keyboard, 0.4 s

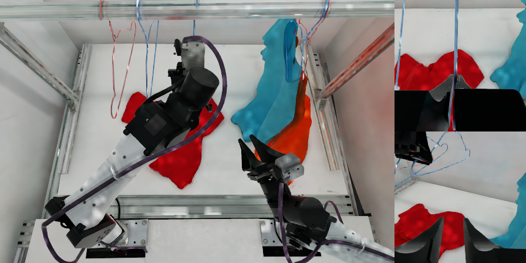R 138 555 177, -39 -21 90, 92 1 40, 28. L -9 521 329, 5 43 90, 100 -4 -4, 4. Camera 900, 1 94 35, 100 -1 0

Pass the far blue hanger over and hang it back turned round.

R> d1 f1 w1 x1 L> f8 s8 k1 x4
